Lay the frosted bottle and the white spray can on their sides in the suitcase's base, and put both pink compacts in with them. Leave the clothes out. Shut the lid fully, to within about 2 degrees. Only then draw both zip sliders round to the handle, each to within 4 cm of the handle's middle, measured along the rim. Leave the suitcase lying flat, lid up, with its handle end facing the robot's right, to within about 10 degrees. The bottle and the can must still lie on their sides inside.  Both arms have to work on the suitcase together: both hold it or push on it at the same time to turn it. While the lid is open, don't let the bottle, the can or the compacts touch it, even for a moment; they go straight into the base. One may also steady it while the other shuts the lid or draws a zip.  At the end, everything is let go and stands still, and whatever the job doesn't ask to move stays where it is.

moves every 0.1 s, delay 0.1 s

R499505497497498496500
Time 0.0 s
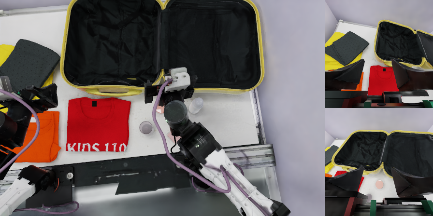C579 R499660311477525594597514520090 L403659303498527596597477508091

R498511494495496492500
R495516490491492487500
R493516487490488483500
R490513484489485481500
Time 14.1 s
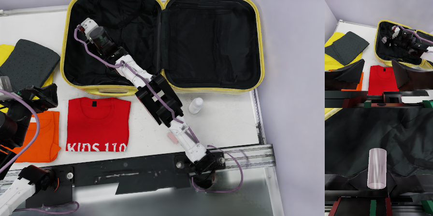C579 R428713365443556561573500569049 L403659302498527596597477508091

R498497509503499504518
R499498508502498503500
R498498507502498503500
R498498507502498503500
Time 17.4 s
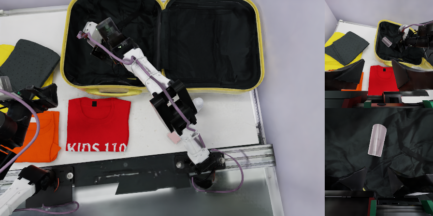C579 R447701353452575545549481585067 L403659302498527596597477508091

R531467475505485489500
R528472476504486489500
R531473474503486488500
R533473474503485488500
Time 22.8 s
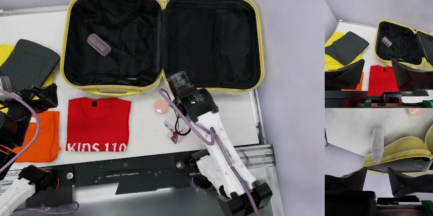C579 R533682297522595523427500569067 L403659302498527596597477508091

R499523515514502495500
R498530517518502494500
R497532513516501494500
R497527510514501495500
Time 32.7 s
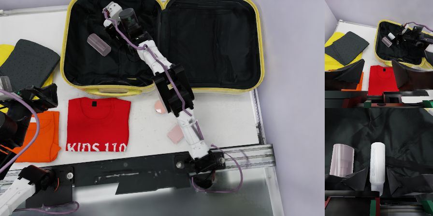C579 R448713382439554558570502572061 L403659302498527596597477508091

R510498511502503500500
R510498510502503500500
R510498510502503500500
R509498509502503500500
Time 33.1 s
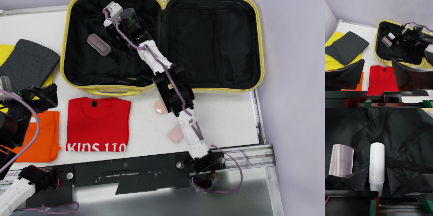C579 R448713383439553559570502571062 L403659302498527596597477508091

R506498506
R502498503
hold
hold
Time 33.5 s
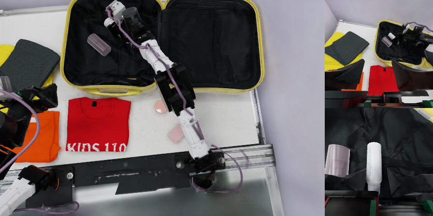C579 R450713384439552560571502570062 L403659302498527596597477508091

hold
R499498500
R498498500
R498498499
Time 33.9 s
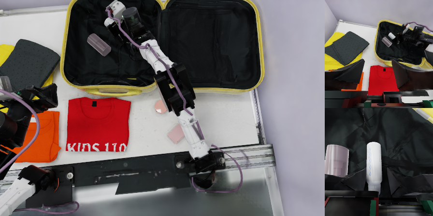C579 R450713385440552561572501570062 L403659302498527596597477508091

R498498499
R498498499
R498499499
R498498499
R499493497498500499500
R501488495497500498500
R504471490496502498500
R507455484496504497500
R512442469495506497500
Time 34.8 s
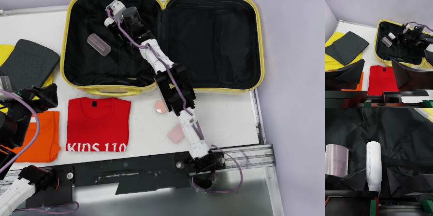C579 R451713384442555560573501569062 L403659302498527596597477508091

R516428457496508498500
R509433464500506500515
R505437466502505501515
R504450468501505501511
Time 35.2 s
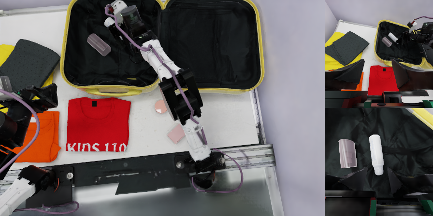C579 R457701375449561561578502563071 L403659302498527596597477508091

R511465459497506499500
R509469467498505500500
R509463467500504501500
R509459466501505501500
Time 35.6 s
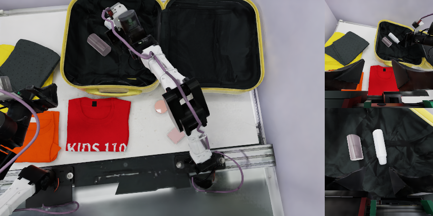C579 R460697365454564561581502559076 L403659302498527596597477508091

R512460458500505501500
R508463467501504501500
R509465466501504501500
R512469465500505501500
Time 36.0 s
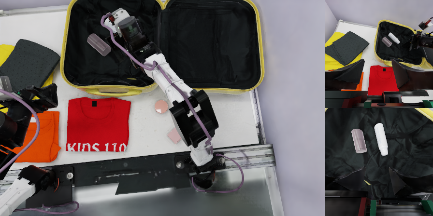C579 R463690355457565562583502555076 L403659302498527596597477508091

R517474456498506500500
R512474464499504500500
R512472465501504501500
R514475463501505501500
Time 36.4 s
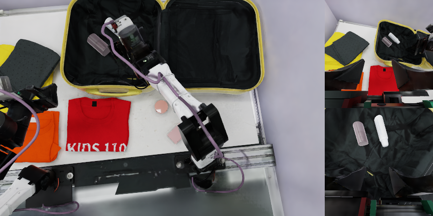C579 R467687345461568563586501551076 L403659302498527596597477508091

R519481455499506500500
R514480465500504500500
R514479467500504501500
R517484465500505501500
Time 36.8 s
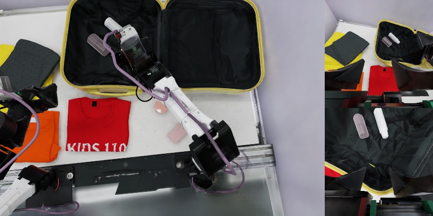C579 R472684334465569564588501548076 L403659302498527596597477508091

R522489456499506499500
R516488464499505500500
R516488467500505501500
R518494466500506501500
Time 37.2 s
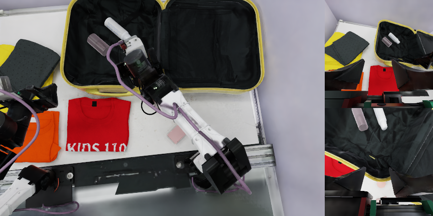C579 R477682324468570564590501544076 L403659302498527596597477508091

R522501461499506500500
R522506460499506500500
R521509464500506501500
R519514470499506501500
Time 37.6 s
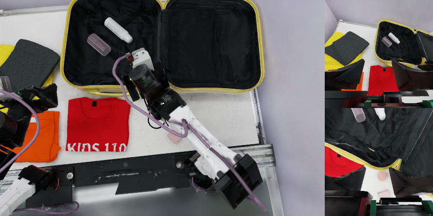C579 R483685313472571564592501540076 L403659302498527596597477508091

R518520475499506501500
R516523480499506502500
R515525482500506502500
R512524485500505502500
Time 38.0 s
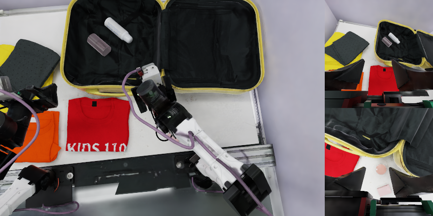C579 R490695304477575562594500534076 L403659302498527596597477508091

R509518490501504502500
R507513494501503502500
R505509496502503502500
R504506498502502502500
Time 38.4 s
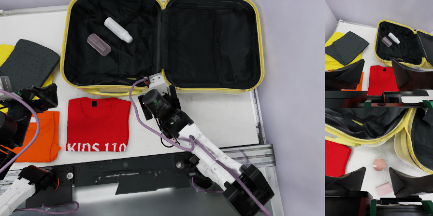C579 R495704299481578559595499531076 L403659302498527596597477508091

R503502499503502502500
R502500500503502502500
R501499500503502502500
R502499501503502502500
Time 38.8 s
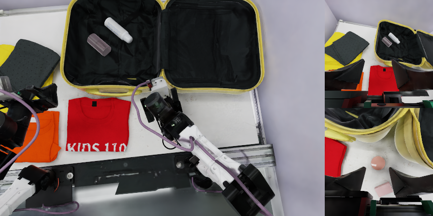C579 R497708297483579559595499530076 L403659302498527596597477508091

R502500501502502502500
R502500500502502502500
R501499500502501502500
R500497501503501502500
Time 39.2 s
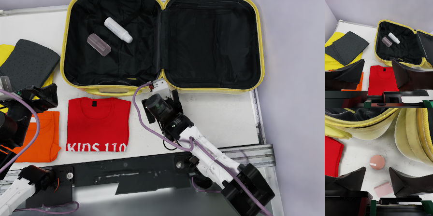C579 R498711296484580558596499529076 L403659302498527596597477508091

R499495502503501502500
R498493503503501502500
R498492504503501502500
R499492504503501502500
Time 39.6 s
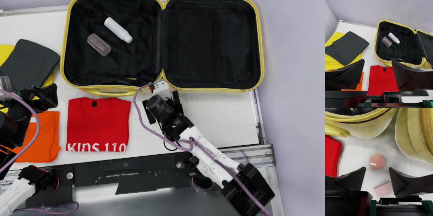C579 R498711296484580558596498529076 L403659302498527596597477508091

R498492504503501502500
R498493503503500502500
R498494503503500502500
R499496502
hold
